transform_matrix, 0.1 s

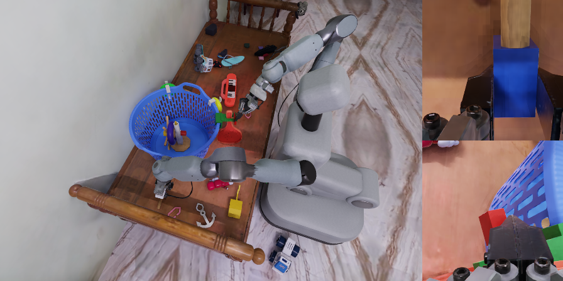R 326 -14 291, 40 65 -65, 84 3 55, 0. L 601 370 27, 18 4 -98, 98 11 18, 22. Camera 241 638 1180, 16 -49 -86, -95 -31 0
right matrix: -0.376 0.836 0.399 0.326 0.762 0.034 0.647 -0.014 0.527 0.547 -0.650 0.291; gripper: 0.000
left matrix: -0.115 0.977 0.178 0.601 0.993 0.108 0.044 0.370 0.023 0.182 -0.983 0.027; gripper: 0.022

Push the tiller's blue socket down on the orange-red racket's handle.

right matrix: -0.376 0.836 0.399 0.318 0.762 0.034 0.647 -0.022 0.527 0.547 -0.650 0.301
left matrix: -0.115 0.978 0.174 0.598 0.993 0.109 0.044 0.370 0.024 0.178 -0.984 0.043; gripper: 0.000
